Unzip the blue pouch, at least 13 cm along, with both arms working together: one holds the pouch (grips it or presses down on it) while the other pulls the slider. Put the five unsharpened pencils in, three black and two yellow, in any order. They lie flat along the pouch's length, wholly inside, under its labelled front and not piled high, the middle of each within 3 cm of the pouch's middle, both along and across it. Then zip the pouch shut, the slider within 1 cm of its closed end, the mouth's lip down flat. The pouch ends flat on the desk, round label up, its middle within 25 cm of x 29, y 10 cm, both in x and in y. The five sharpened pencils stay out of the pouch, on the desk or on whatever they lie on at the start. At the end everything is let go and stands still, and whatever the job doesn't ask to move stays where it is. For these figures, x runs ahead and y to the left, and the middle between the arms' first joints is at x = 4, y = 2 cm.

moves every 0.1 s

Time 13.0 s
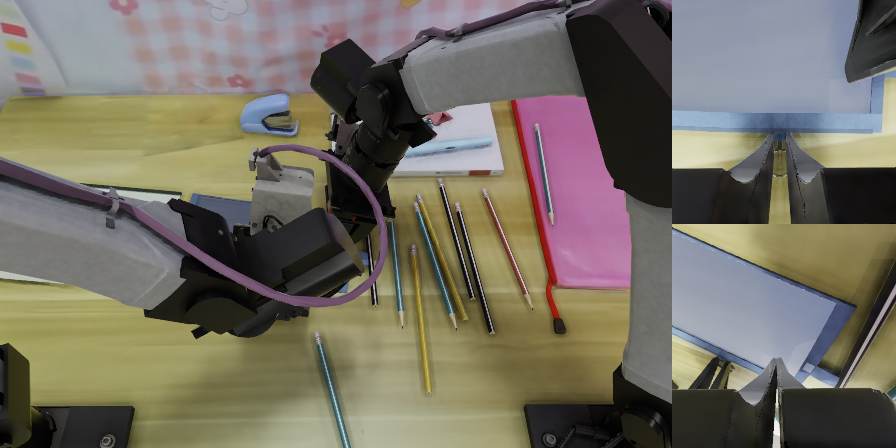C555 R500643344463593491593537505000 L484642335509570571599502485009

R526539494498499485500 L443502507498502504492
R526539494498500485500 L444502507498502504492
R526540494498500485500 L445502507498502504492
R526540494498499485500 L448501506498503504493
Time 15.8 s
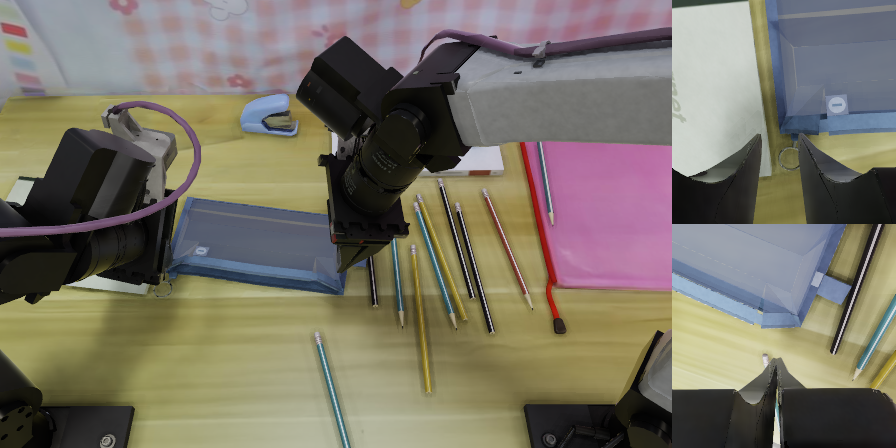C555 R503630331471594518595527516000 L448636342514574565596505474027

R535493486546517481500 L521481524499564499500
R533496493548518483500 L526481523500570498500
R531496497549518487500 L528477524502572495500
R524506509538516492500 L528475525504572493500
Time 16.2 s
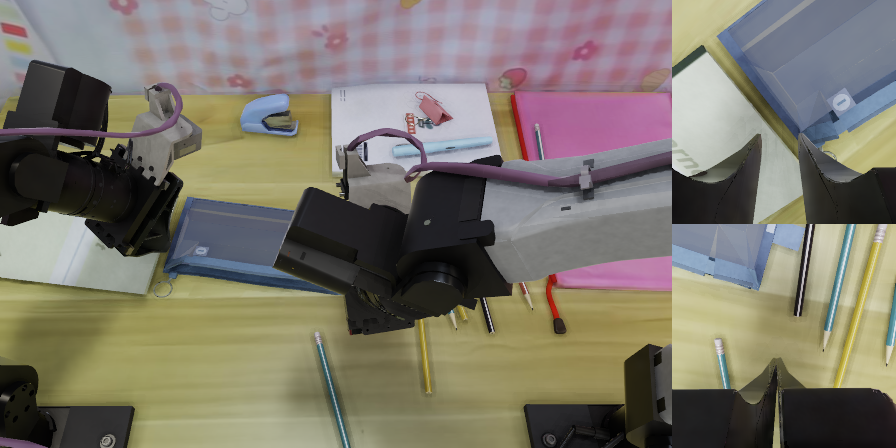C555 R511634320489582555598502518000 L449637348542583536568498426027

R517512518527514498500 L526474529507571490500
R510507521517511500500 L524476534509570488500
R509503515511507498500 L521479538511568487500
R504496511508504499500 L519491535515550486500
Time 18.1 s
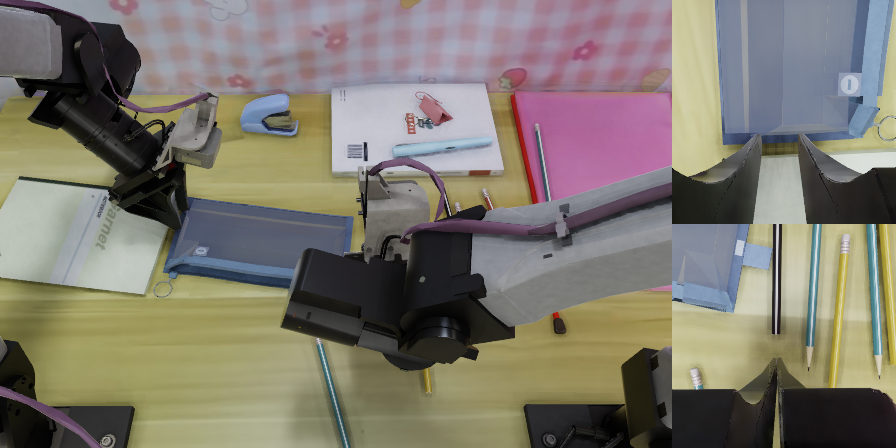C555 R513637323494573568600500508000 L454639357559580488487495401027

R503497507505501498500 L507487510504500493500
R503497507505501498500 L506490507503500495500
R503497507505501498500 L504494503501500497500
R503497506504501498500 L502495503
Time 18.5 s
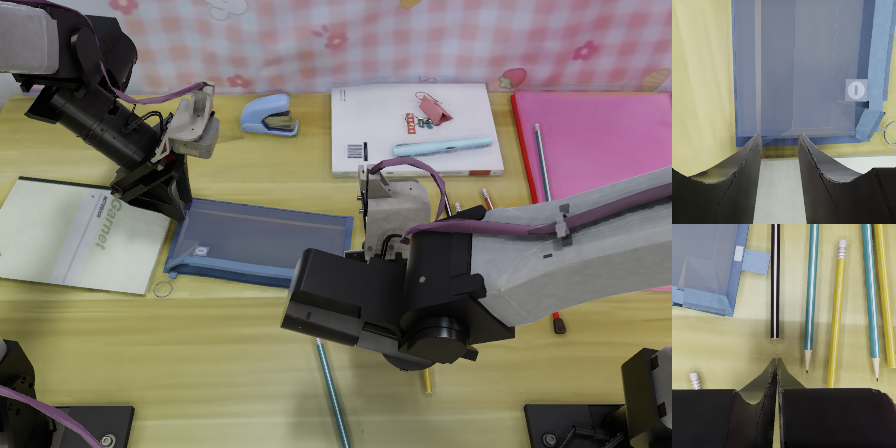C555 R514636324495571570600500507000 L455637358563577489487497401027

R502498504502501498500 L502495503
R501499503 L501496502
R500499502 L501497502
R500499502 L501497502
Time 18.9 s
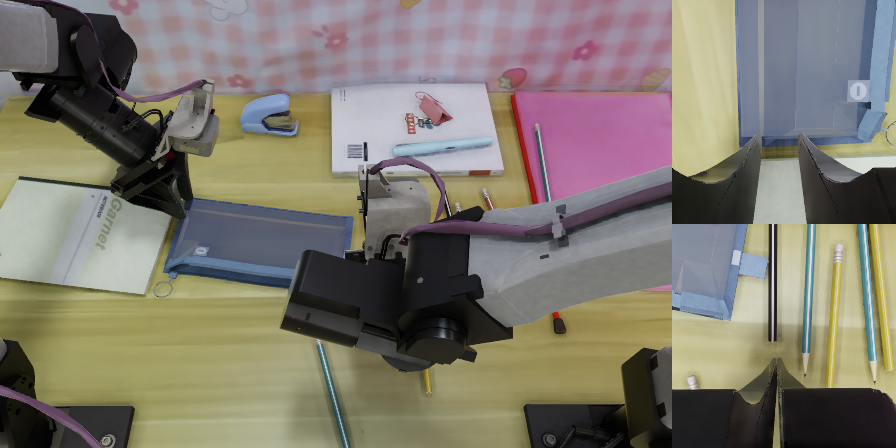C555 R514636324496571571600499507000 L455637359563577490487498401027

R500498502 L501497502
R500498502 L501497502
R500498502 L501497502
R500498502 L501498501
R500498502
R500498501
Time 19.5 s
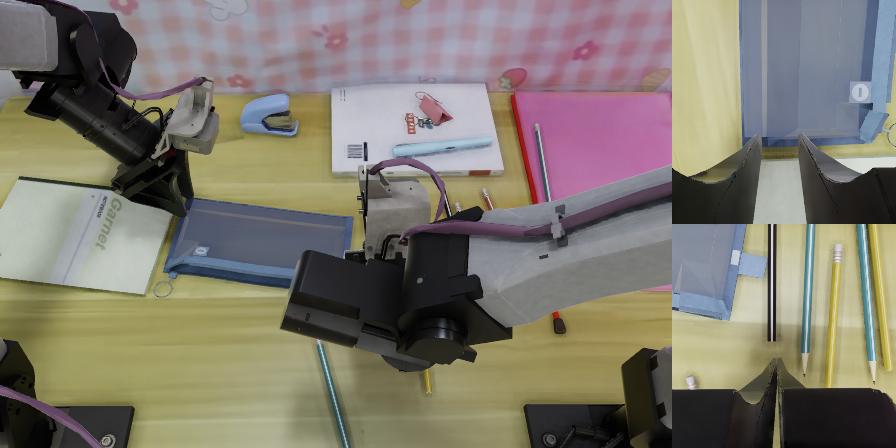C555 R514636324496571571600498507000 L455636359563577490487498401027

R499498501
R498498501
R498498502
R498497502
R498497501
R496500509501500501526 L496503499500499500515
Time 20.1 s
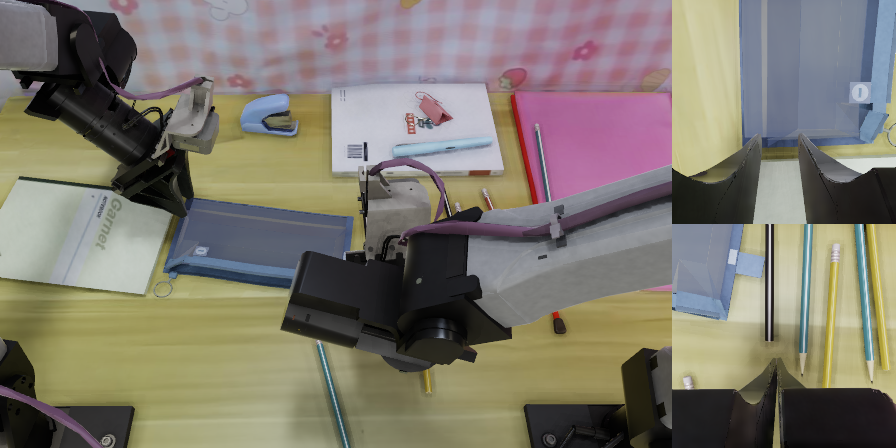C555 R514637324497571571600498507003 L455636359564577490487498401030

R494502517501501501526 L493507497500498500515
R494505523500501500519 L494511496500498500509
R496508524 L497514493
R496509515 L499515490
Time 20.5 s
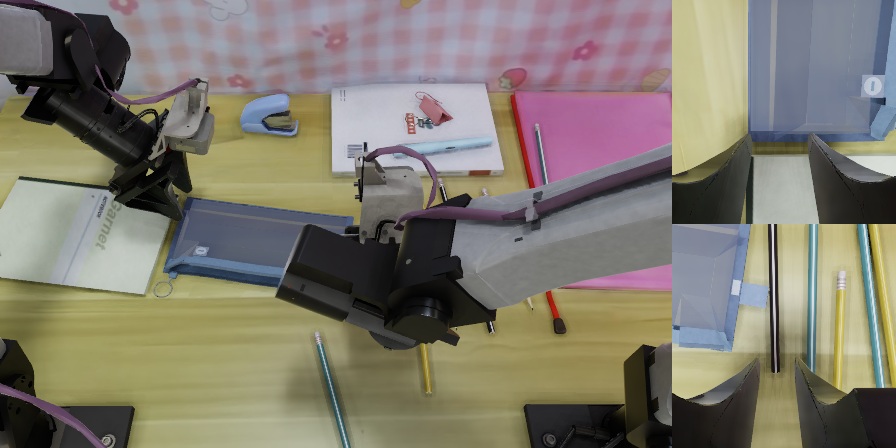C555 R513639331498569572600499504026 L454638361564576494489501401042

R497511506 L499514490
R499511500 L497517487495501502500
R503514498497499498500 L496520485494501503500
R508516496496499496500 L493527480491501505500
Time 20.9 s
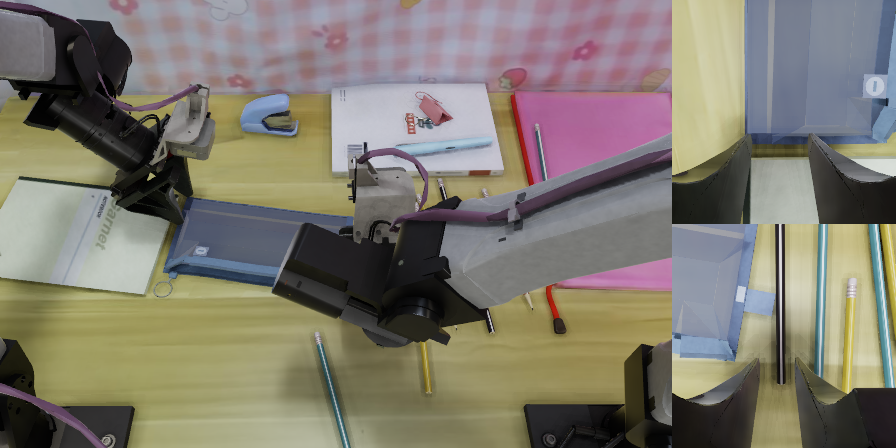C555 R512641332497569572600498505026 L454640360564577493489500401042

R509516494495499496500 L490531476489500507500
R507512495495499498500 L490526480491500507500
R506510496496499498500 L490523481493501506500
R506510496496499498500 L490523481493501506500
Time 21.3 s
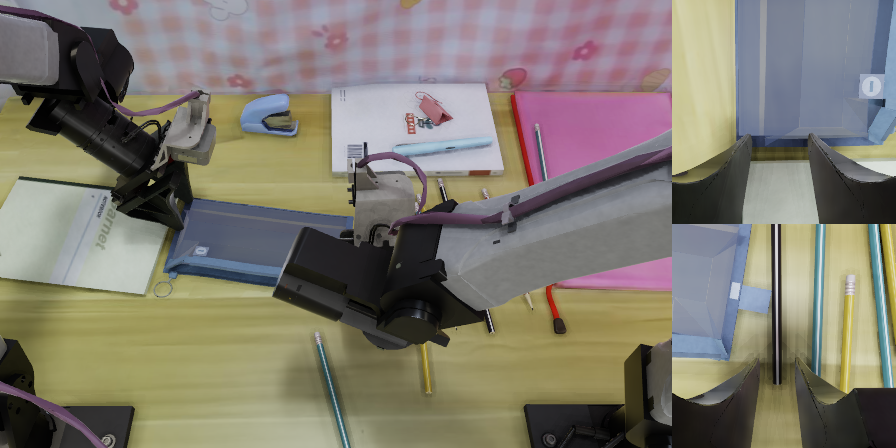C555 R512642332498570572600497505026 L454641359564576491489498401042

R506510496496499498500 L490523481492500506500
R506510496496499498500 L491523481492500507500
R506510496496499498500 L490523481492500507500
R506510495496499498500 L490523481492500507500
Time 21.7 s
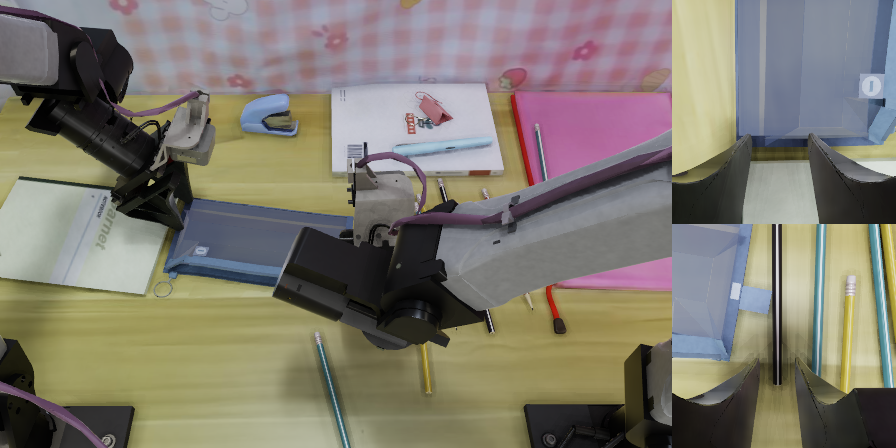C555 R512642332498569572600497506026 L454641359564576491488498401042

R506510495496500498500 L490523481492500507500
R503505498498500499474 L491523481492500507500
R500500500500500500474 L490523481492500507500
R501500500500500500489 L490523481492500507500
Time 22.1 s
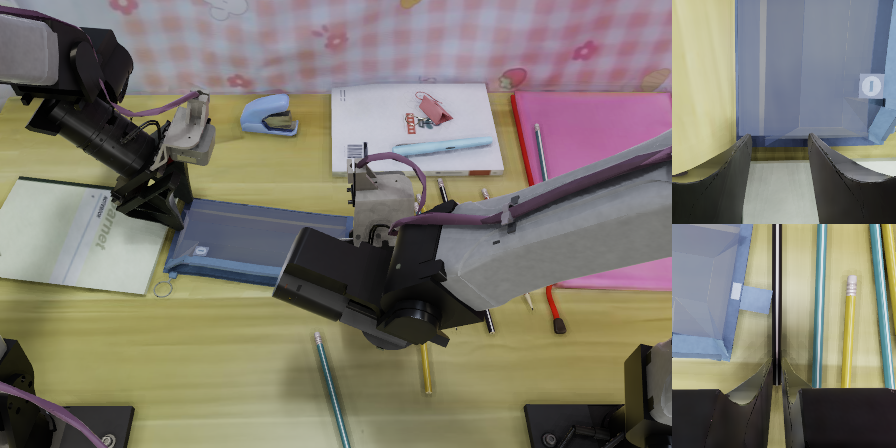C555 R512642332498569572600497506006 L454641359564576491488498401042

R501500500500500500495 L490523481492500507500
R501500500500500500495 L490523481492500507500
R501500500500500500495 L490523481492500507500
R501497500502500500495 L490523481492500507500
R501494500504500500495 L490523481492500507500
R499479498505499499495 L490523481492500507500
R497463496505497499495 L490523481492500507500
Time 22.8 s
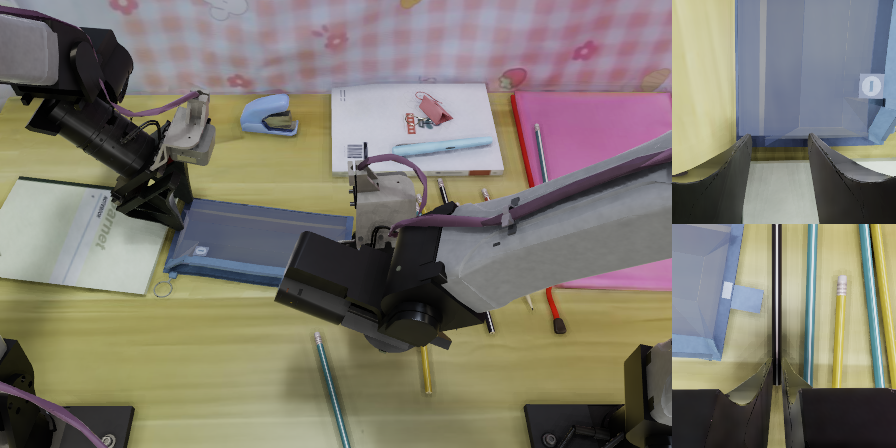C555 R515642331501569572599491506006 L454641359564576491488498401042

R476461474505484498495 L491523481492500507500
R453463455505473499495 L491523481492500507500
R445473439506464494495 L490523481492500507500
R448480435507462490495 L490523481492500507500
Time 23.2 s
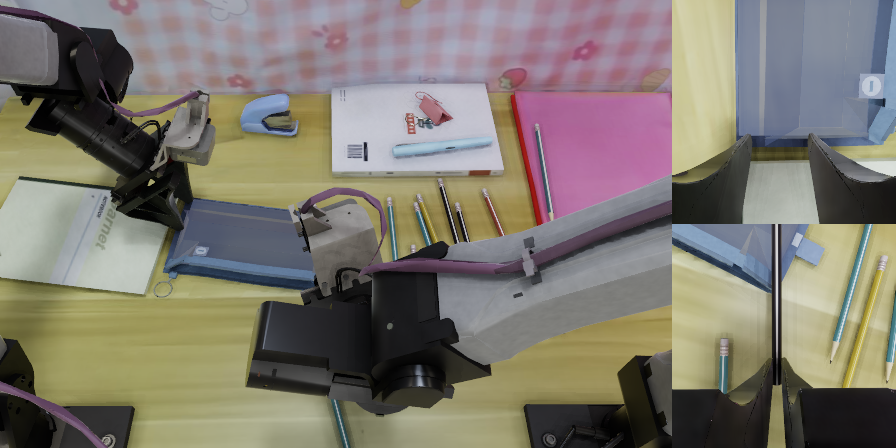C555 R504634315484567572592484535006 L454641359564576491488498401042

R453492441508464488495 L490523481492500507500
R457499446508466488495 L490523481492500507500
R471510471505477492495 L490523481492500507500
R482517491502487495495 L490523481492500507500
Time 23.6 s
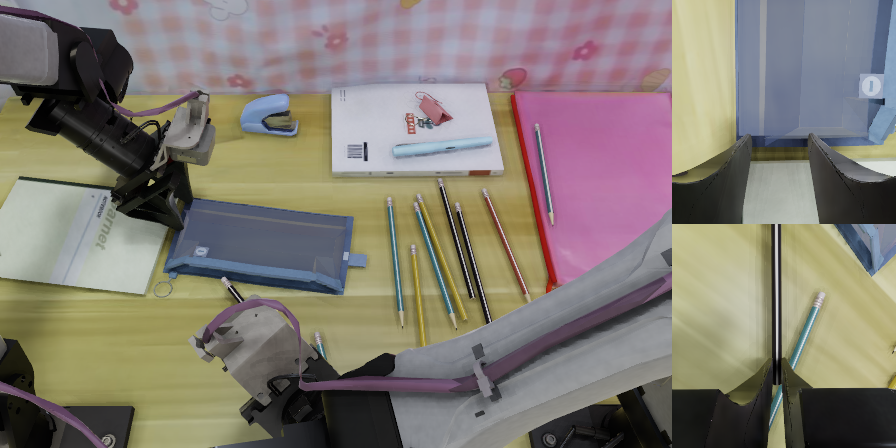C555 R493637300468566568574472562006 L454641359564576491488498401042

R492512501501495497495 L490523481492500507500
R500508502500497496495 L490523481492500507500
R501504501 L490523481492500507500
L490523481492500507500
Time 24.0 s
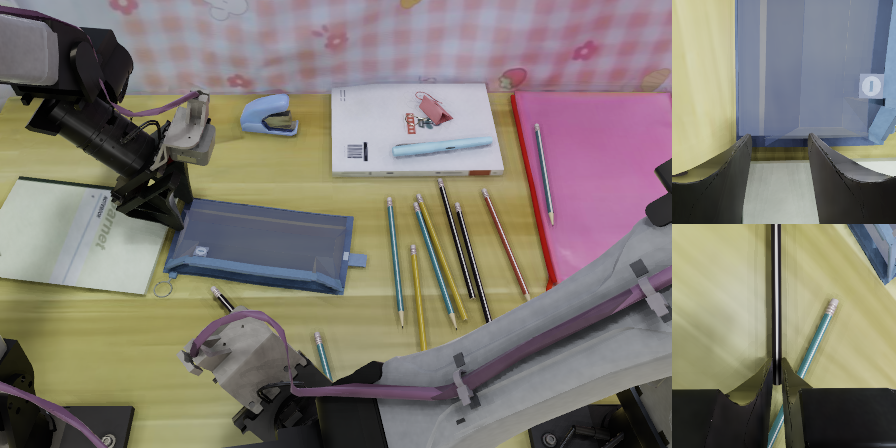C555 R492640300467566568570469564006 L454641359564576491488498401042

L490523481492500507500
L490523481492500507500
L490523481492500507500
L490523481492500507500
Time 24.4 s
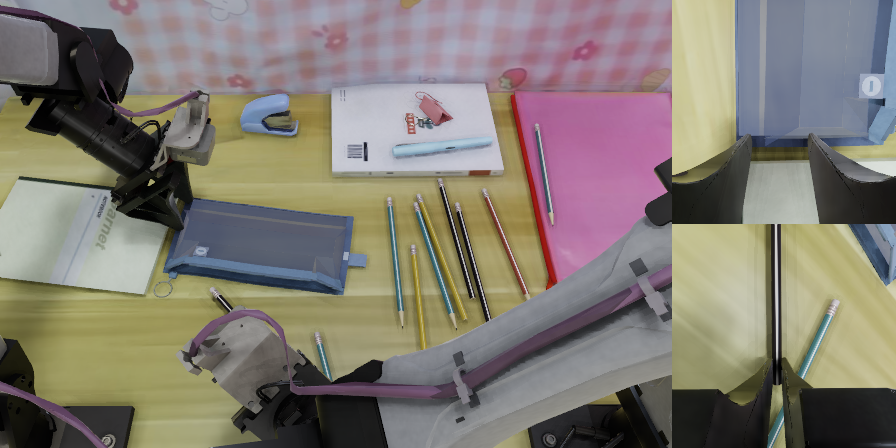C555 R492640300467567567570470564006 L454641359564576491488498401042

L490523481492500507500
L490523481492500507500
L490523481492500507500
R497501510501499499495 L490523481492500507500
R494501520502498497495 L490523481492500507500
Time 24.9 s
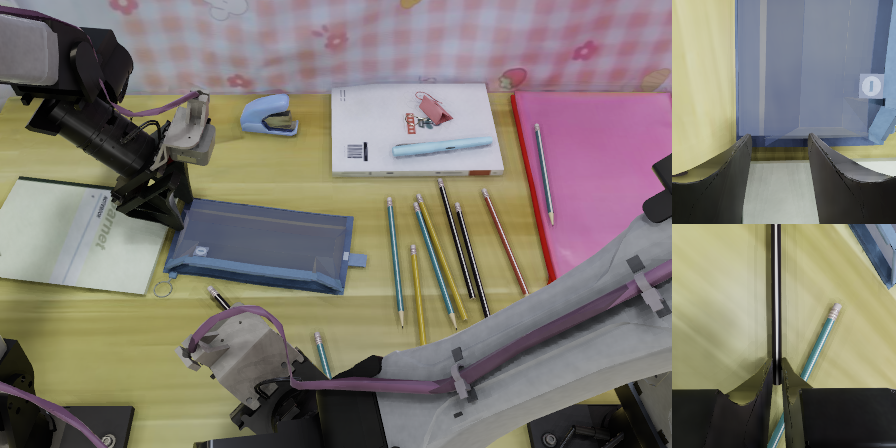C555 R491640301467566567571471564006 L454641359564576491488498401042

R494503528504496494495 L490523481492500507500
R495504530505493492495 L490523481492500507500
R497507529505491491495 L490523481492500507500
R499510530505490489495 L490523481492500507500
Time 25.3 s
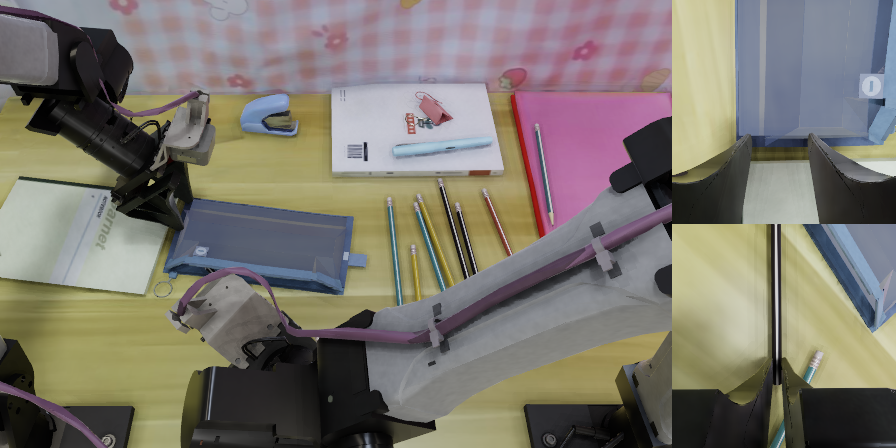C555 R488641312466565568568466565006 L454641359564576491488498401042

R501509528505489489495 L490523481492500507500
R502507527504489489495 L490523481492500507500
R504507525504490488495 L490523481492500507500
R504508524504490489495 L490523481492500507500
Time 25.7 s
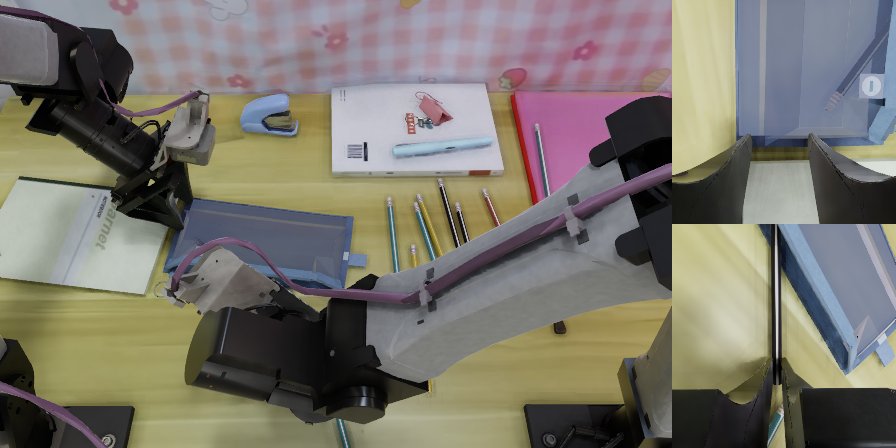C555 R487641322465563570561459568006 L454641359564576491488498401042

R504508521503491490495 L490523481492500507500
R505508519503492491495 L490523481492500507500
R504508515502493492495 L490523481492500507500
R504509512501494493495 L490523481492500507500
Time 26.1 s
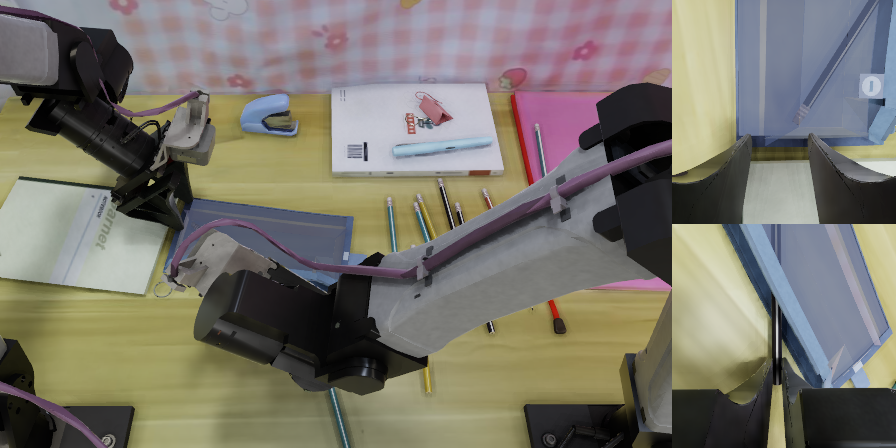C555 R487641329464561570555453569006 L454641359564576491488498401042

R506512505499495493495 L490523481492500507500
R508515499497496493495 L490523481492500507500
R507515496497497494495 L490523481492500507500
R507515496497498495495 L490523481492500507500
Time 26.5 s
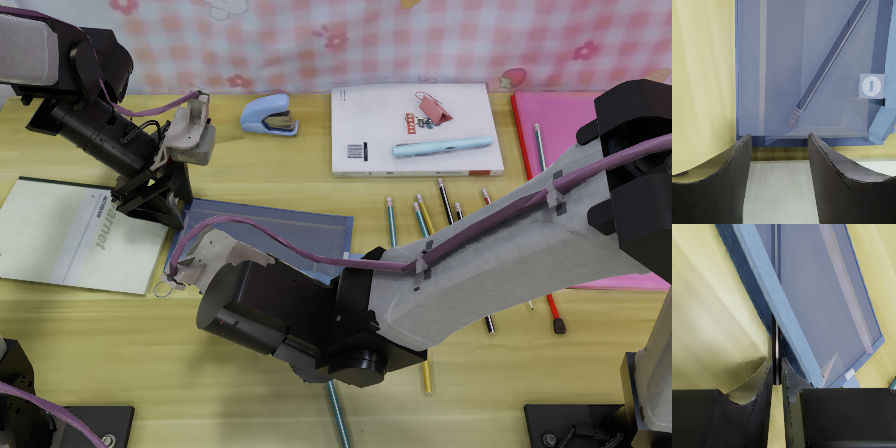C555 R487641331463561570552451570006 L454641359564576491488498401042

R507515496497498495495 L490523481492500507500
R507515496496498495495 L490523481492500507500
R507515496496498495495 L490523481492500507500
R506515495496499496495 L490523481492500507500
R507514496496499496495 L490523481492500507500
R507514496496499496495 L490523481492500507500
R503507498498499498514 L490523481492500507500
R501500500500500500514 L490523481492500507500
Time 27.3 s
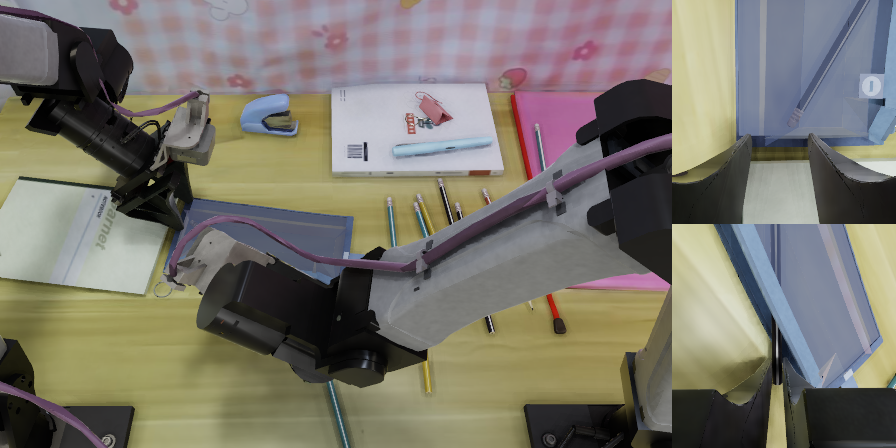C555 R487641331464560571552449569013 L454641359564576491488499401042

R499499496500500500511 L490523481492500507500
R496499489 L490523481492500507500
R502487480497499501500 L490523481492500507500
R509474474497501502500 L490523481492500507500
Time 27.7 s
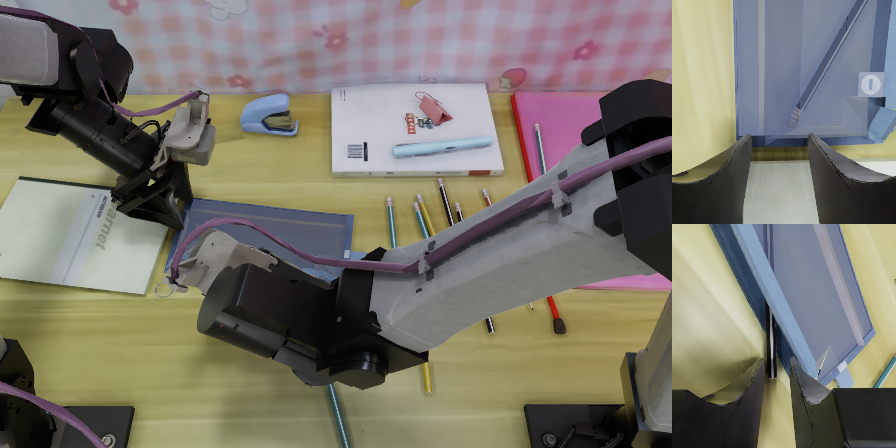C555 R490641330468562572550447568018 L454641359564576491488499401042

R522469465494513511500 L490523481492500507500
R530466462493525522500 L490523481492500507500
R538469462492538531500 L490523481492500507500
R542475463492545536500 L490523481492500507500
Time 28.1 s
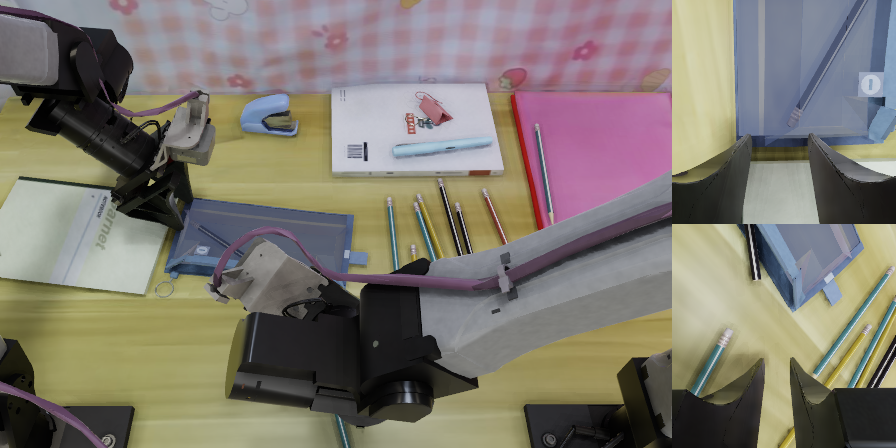C555 R505634317481566572564453560019 L454641359564576491488499401042

R543479463492549539500 L490523481492500507500
R540481462493551542500 L490523481492500507500
R537488463493550543500 L490523481492500507500
R535495464493550542500 L490523481492500507500
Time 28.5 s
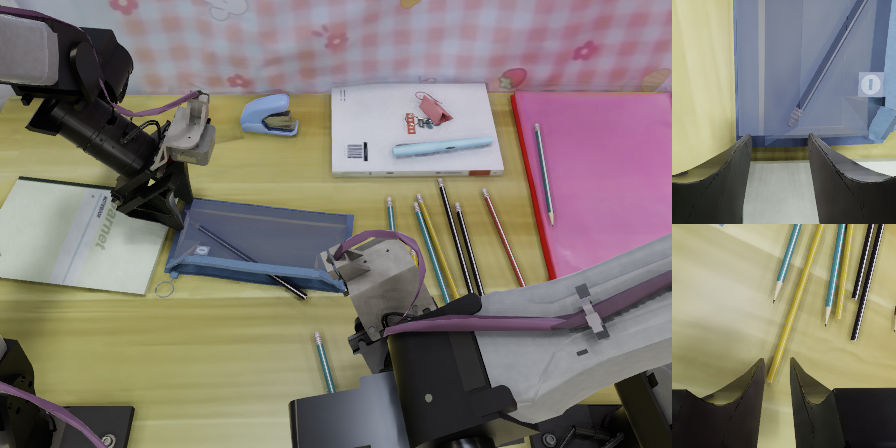C555 R523630306498567574592472528019 L454641359564576491488499401042

R520511473494538535500 L490523481492500507500
R505525483495526528500 L490523481492500507500
R498519491497515517500 L490523481492500507500
R499508495499508509500 L490523481492500507500
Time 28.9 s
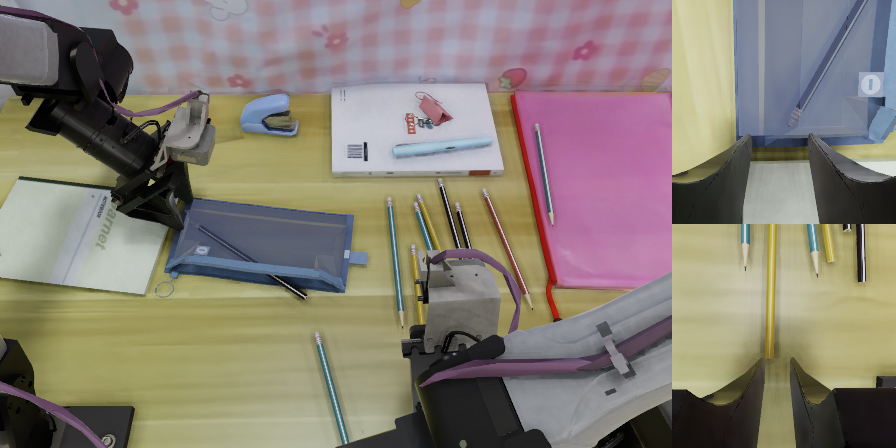C555 R527636302501570572600494503019 L454641359564576491488499401042

R498500496500504505500 L490523481492500507500
R498499497500502504500 L490523481492500507500
R498499497500501503500 L490523481492500507500
R498499497 L490523481492500507500
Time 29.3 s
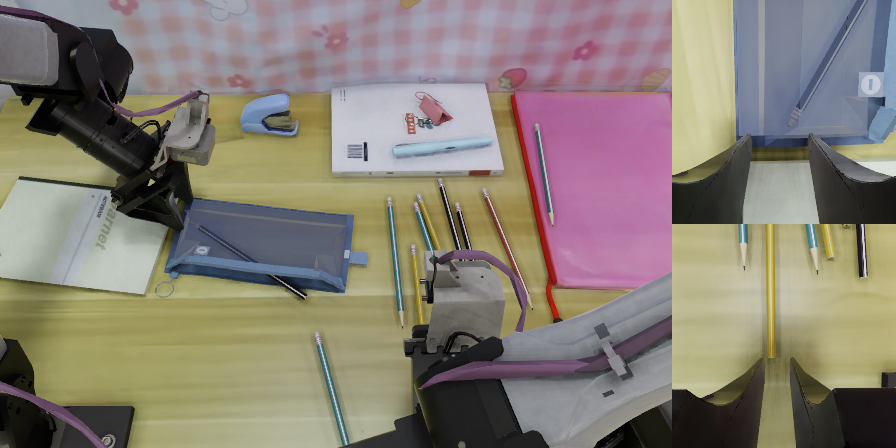C555 R527636302502570572600497501019 L454641359564576491488499401042

R498499497 L490523481492500507500
R498499497 L490523481492500507500
R498499497 L490523481492500507500
R499499497 L490523481492500507500
R499499497 L490523481492500507500
R498499498 L490523481492500507500
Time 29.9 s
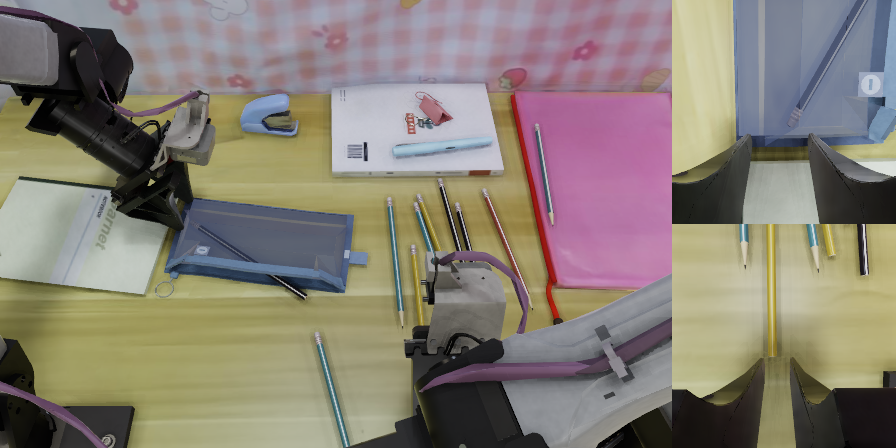C555 R527636301501570572600498501019 L454641359564576491488499401042

R498499498 L490523481492500507500
R499499498 L490523481492500507500
R499499498 L490523481492500507500
R499499498 L490523481492500507500
R499499498 L490523481492500507500
R499499498 L490523481492500507500
R499499498 L490523481492500507500
R498499498 L490523481492500507500
R499499499 L490523481492500507500
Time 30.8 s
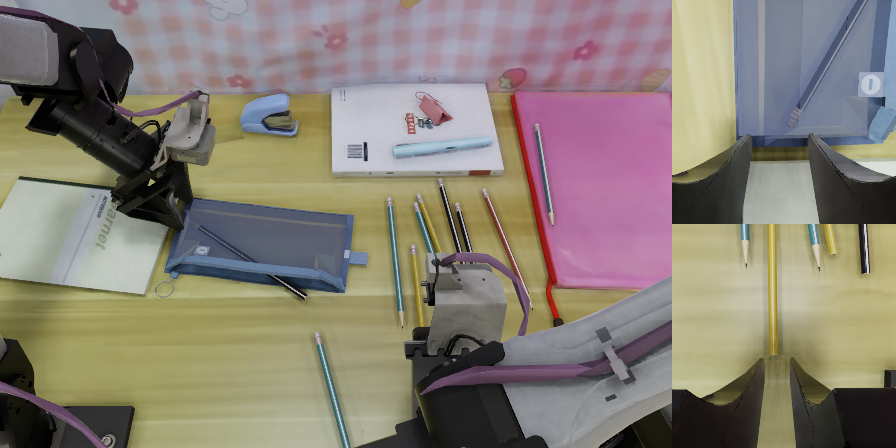C555 R527636301501570572600498501019 L454641359564576491488499401042

L490523481492500507500
L490523481492500507500
R497503510500500501508 L490523481492500507500
R496507520500500501508 L490523481492500507500
R500509519501499499505 L490523481492500507500
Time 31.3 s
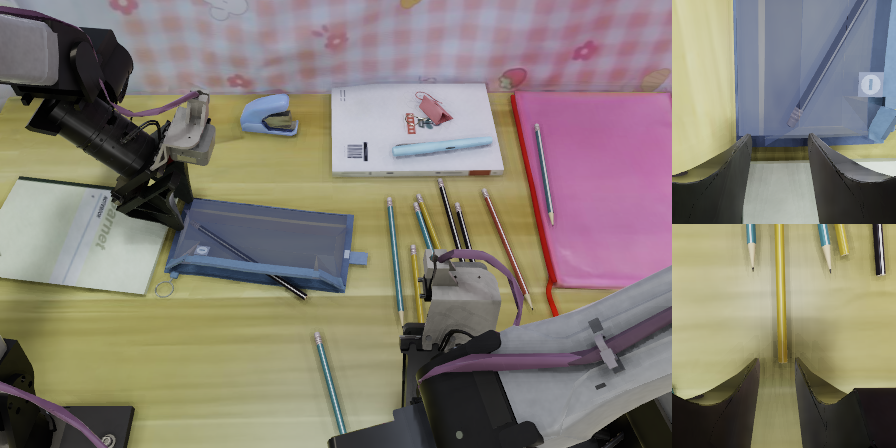C555 R525639303499571571600502499026 L454641359564576491488499401042

R504508513502497496500 L490523481492500507500
R504506506502497496500 L490523481492500507500
R503505505502498497500 L490523481492500507500
R505505505501499496500 L490523481492500507500
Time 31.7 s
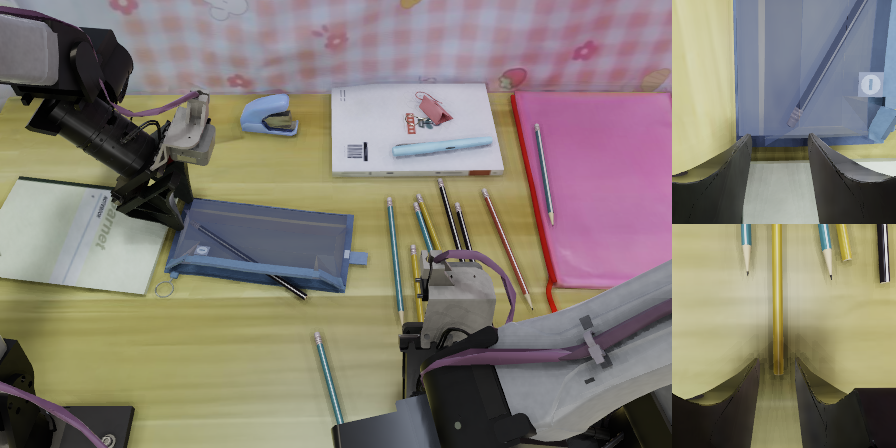C555 R526642304500571570600500501026 L454641359564576491488499401042

R506505504501500496500 L490523481492500507500
R505503504500500496500 L490523481492500507500
R504503503500500497500 L490523481492500507500
R504503503 L490523481492500507500
R504502503500500497500 L490523481492500507500
R504503503500500497500 L490523481492500507500
R504503503 L490523481492500507500
R504502503500500497500 L490523481492500507500
R504502503500500497500 L490523481492500507500
R504503503 L490523481492500507500
R504503503500500497500 L490523481492500507500
R504503503500500497500 L490523481492500507500
R504503503500500497500 L490523481492500507500
R502501502500500498474 L490523481492500507500
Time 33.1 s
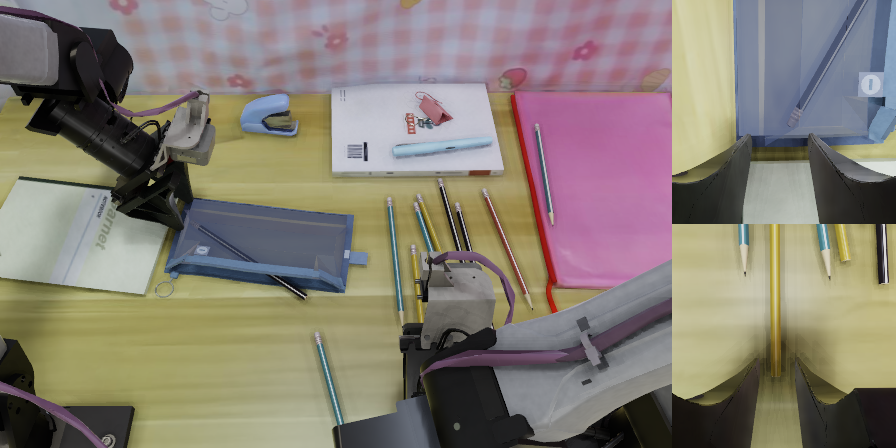C555 R526642304500571570600499501026 L454641359564576491488499401042

R501500500500500500474 L490523481492500507500
R501500499499500500488 L490523481492500507500
R501501499499500500495 L490523481492500507500
R502501500499500500495 L490523481492500507500
R501500500499500500495 L490523481492500507500
R502497500501500499495 L490523481492500507500
R501494500503500500495 L490523481492500507500
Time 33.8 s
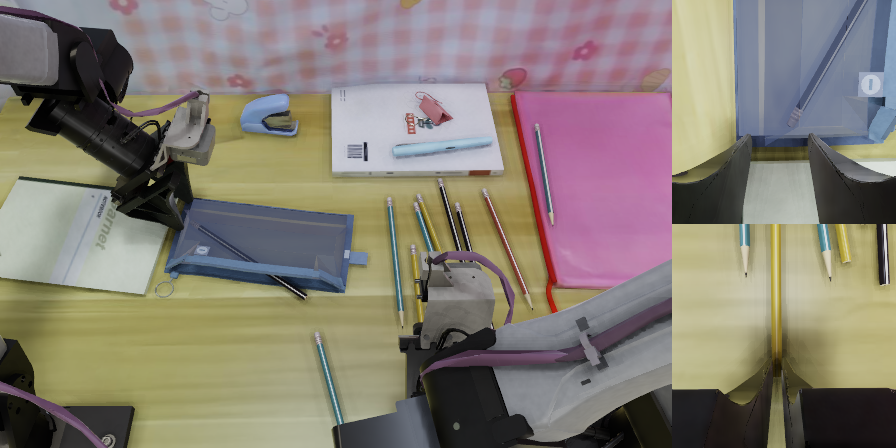C555 R526642305500571571600499501006 L454641359564576491488499401042

R497479499504499500495 L490523481492500507500
R493464499505498500495 L490523481492500507500
R459464493504485499495 L490523481492500507500
R430470487502472498495 L490523481492500507500
